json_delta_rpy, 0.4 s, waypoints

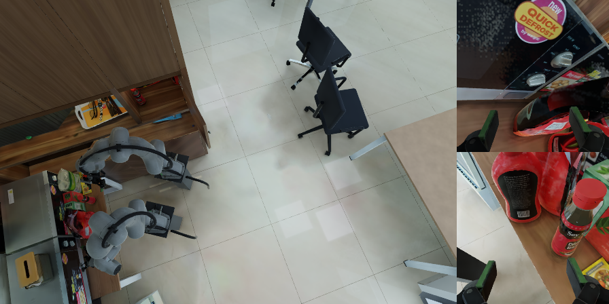R 437 93 148, -5 79 -62, 100 5 -3, 91. L 350 519 186, 93 -10 -34, 16 -73 66, 91. Camera -619 173 2121, 6 -29 -95, -98 -21 0

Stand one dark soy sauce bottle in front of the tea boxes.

{"right": {"position": {"x": 1.8, "y": -1.0, "z": 1.9}, "rotation": {"roll": 0.6, "pitch": -1.1, "yaw": 0.0}}, "left": {"position": {"x": 0.0, "y": 0.1, "z": 0.0}, "rotation": {"roll": 0.0, "pitch": -0.1, "yaw": 0.0}}}
